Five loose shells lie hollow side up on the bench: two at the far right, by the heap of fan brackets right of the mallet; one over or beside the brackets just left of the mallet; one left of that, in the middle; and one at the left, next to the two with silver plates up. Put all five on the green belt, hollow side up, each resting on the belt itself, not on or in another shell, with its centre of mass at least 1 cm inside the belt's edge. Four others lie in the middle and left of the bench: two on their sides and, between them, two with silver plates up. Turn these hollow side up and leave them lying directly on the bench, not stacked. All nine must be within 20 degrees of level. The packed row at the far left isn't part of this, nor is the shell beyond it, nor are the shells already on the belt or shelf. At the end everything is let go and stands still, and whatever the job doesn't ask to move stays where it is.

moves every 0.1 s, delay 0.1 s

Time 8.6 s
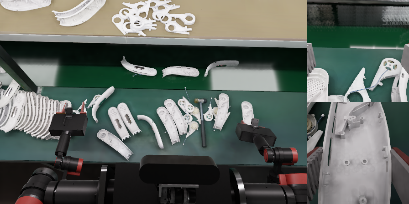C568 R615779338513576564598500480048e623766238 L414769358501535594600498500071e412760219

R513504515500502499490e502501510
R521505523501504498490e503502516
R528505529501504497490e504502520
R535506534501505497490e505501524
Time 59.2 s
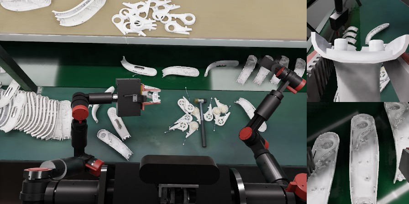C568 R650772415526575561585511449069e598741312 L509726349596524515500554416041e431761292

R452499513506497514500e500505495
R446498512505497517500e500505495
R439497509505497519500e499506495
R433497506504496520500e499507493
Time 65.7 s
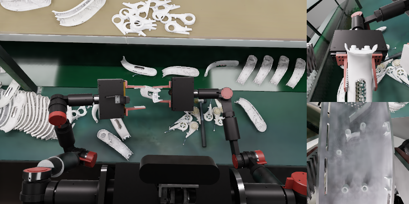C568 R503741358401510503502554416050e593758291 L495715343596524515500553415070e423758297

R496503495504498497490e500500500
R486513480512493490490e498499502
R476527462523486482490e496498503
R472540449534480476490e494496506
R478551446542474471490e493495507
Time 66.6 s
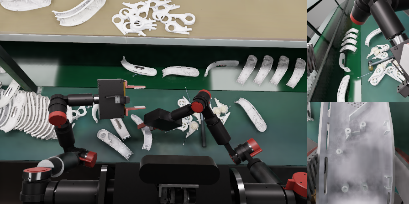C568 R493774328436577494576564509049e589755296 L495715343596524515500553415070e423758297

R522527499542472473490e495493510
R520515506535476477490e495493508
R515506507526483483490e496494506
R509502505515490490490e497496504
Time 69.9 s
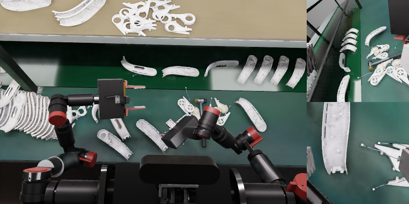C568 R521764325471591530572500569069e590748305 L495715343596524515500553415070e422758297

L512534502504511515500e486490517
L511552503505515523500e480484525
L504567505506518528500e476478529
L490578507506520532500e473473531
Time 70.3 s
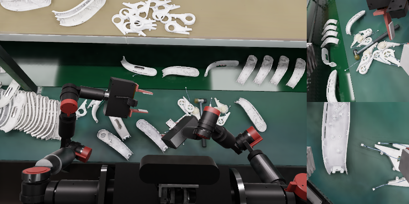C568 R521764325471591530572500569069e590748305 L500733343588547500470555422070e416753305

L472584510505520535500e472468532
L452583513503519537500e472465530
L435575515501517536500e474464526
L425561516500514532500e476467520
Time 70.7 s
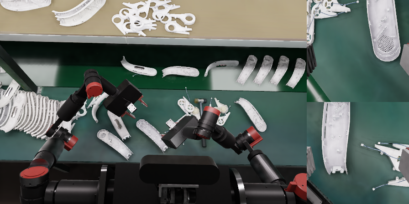C568 R521764325471591530572500569069e590748305 L486768347550585483425533442070e406740317

L426545515499510527500e480471515
L438530511498507521500e485477511
L461515507499504512500e491486506
L485504503500501505500e497495502
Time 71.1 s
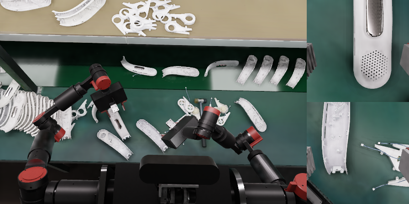C568 R521764325471591530572500569069e590748305 L459786353515596477411503454070e398730323

L497501501
hold
hold
hold
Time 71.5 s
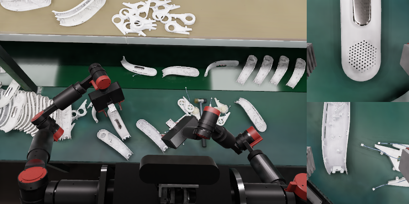C568 R521764325471591530572500569069e590748305 L456786354512597477411500454070e397729323

L500505499500499500500
L499511498500498500500
L499514496500498500500
L499512497500498500500
L500512498
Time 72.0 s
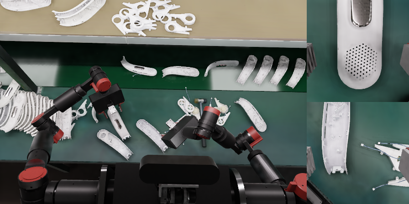C568 R521764325471591530572500569069e590748305 L456790353512597478412500453070e397731322

L500514500e505512494
L500515500e506512493
L501514499
L500510499
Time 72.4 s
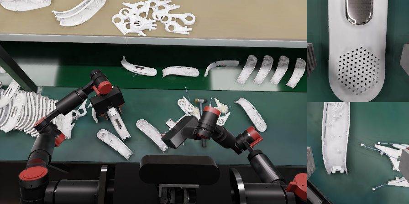C568 R521764325471591530572500569069e590748305 L455796352512597478412500452070e398734320

L500507500
L500504500500500499460
L500501500499500500460
L500500500500500500460
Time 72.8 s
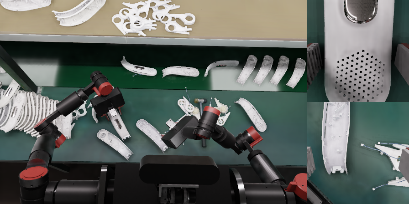C568 R521764325471591530572500569069e590748305 L455799352512597478412500452060e398736319

L500500500500500500460
L500500500500500500460
L501500500500500500460
L500476500
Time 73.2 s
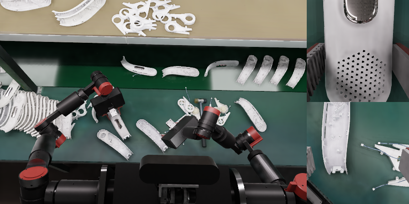C568 R521764325471591530572500569069e590748305 L455799352512597477412500452051e398735320

L500452500
L500467502
L500491501
hold
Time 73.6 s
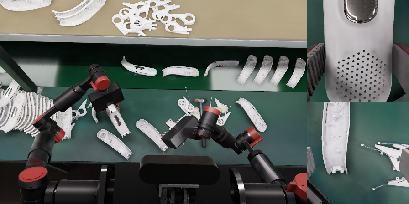C568 R521764325471591530572500569069e590748305 L456786353513597478412500452051e398731322

hold
R499500499498501502500e501501499
R496502495491505506500e504505495
R493504490482510512500e507510490
R491502487473514517500e510514485
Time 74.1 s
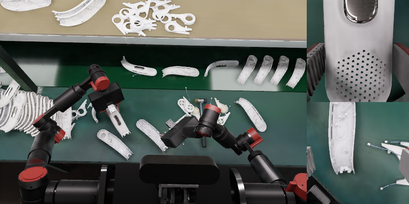C568 R519765323466591524575512565069e591750303 L456786353513597478412500452051e398731322

R490497486466519521500e513517480
R491489490461523525500e515518477
R496480497457525527500e518519473
R504472508455527528500e519518472
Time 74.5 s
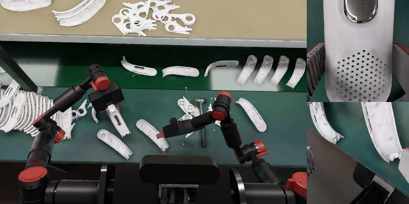C568 R515763318442582497577556529069e595756296 L456786353513597478412500452051e398731322

R513467520454528529500e520516470
R525466531456528529500e520515470
R536468538459526527500e519512471
R543473539464523525500e517509474
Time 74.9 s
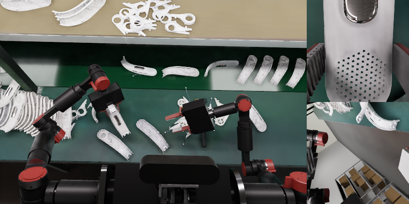C568 R523747328407534488535577447069e604763283 L456786353513597478412500452051e398731322

R544479535471519521500e514507477
R538486527479514516500e511505483
R524493516488509510500e507503489
R510498506496503504500e503501495
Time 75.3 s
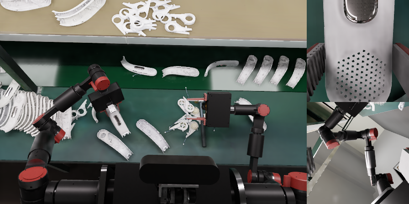C568 R539739341400504505498555417069e609766274 L456786353513597478412500452051e398731322

R502500501
hold
hold
hold
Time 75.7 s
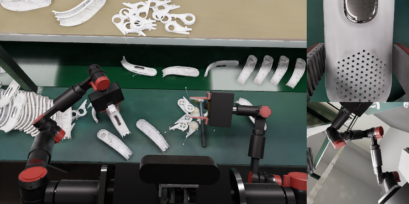C568 R541739342400502507495553415069e609766273 L456786353513597478412500452051e399732322

L517501496499500494490e504506497
L561500484495500479490e516521491
L610490472491499461490e532537480
L638467467488494447490e544548468
L636440475485487441490e551550457
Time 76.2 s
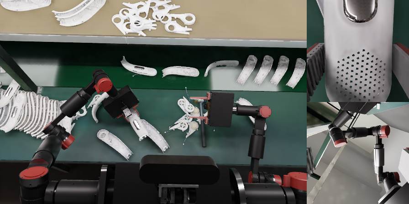C568 R541739342400502507495553415069e609766273 L488783344550581469420530449051e407742315

L611421494483481442490e553544451
L575420514482477449490e550534450
L540436524484478461490e540523457
L515464520489485477490e525512472
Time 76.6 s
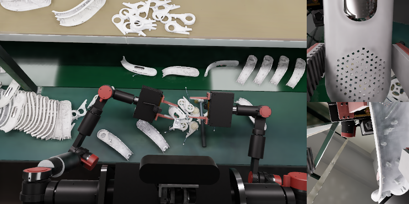C568 R541739342400502507495553415069e609766273 L527755342595519477470559425051e425758298

L504487509495494492490e510505488
L501498501
hold
hold
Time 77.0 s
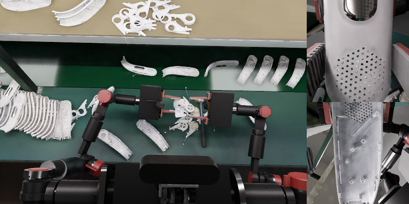C568 R541739342400502507495553415069e609766273 L531746347599499489491554416051e431761291

hold
R491494496
R482488491
R479485490
R480486492
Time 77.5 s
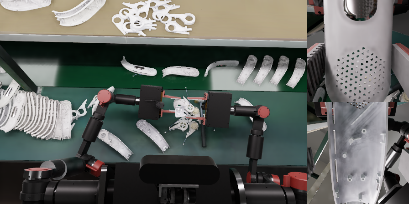C568 R536735340400502507495553416069e607766273 L531746347599499489491554416051e431761291

R488492496500501500460
R497497499500501500460
R500500500500500500460
R500500500500500500460
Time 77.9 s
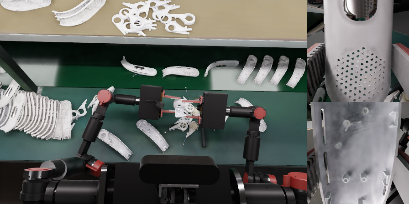C568 R532733338400502507495553416050e605766272 L531746347599499489491554416051e431761291

R500500500500500500460
R500500500500500500460
hold
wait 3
L500500500500500500520
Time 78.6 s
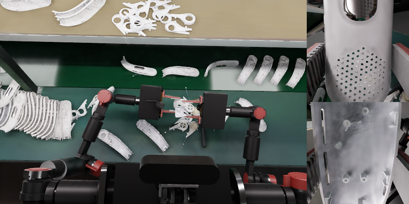C568 R532733338400502507495553416049e605766272 L531746347599499489491554416051e431761291

L500500500500500500520
L500500500500500500516
hold
hold
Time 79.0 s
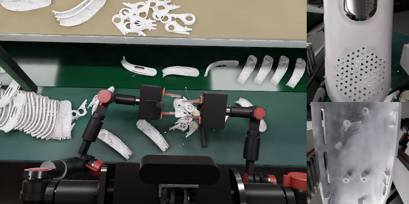C568 R532733338400502507495553416049e605766272 L531746347599499489491554416070e431761291

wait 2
L488491495
L476483491
L466477488
L461473486
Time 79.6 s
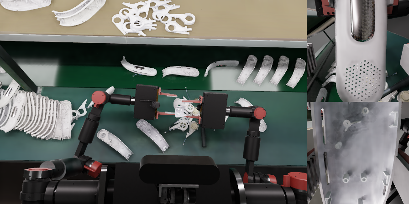C568 R532733338400502507495553416049e605766272 L525740345599498489492554416070e428762290

L476485491
L494498497
hold
hold
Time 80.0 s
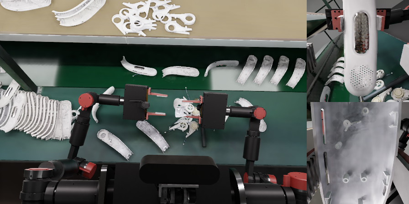C568 R532733338400502507495553416049e605766273 L516735343599498490492554416070e422763288

hold
R499503497502498497490e504499503
R499511489508494489490e515497512
R503524480516489479490e530494521
R514539475521485470490e543488529
R531553476524483462490e553481533
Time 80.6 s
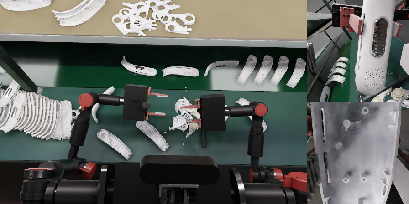C568 R533740332403523497518564425049e614764278 L516735343599498490492554416070e422763288

R553563483524482457490e559473534
R577566492522483454490e563466531
R596559499518486453490e562461524
R607546504514489455490e558458516
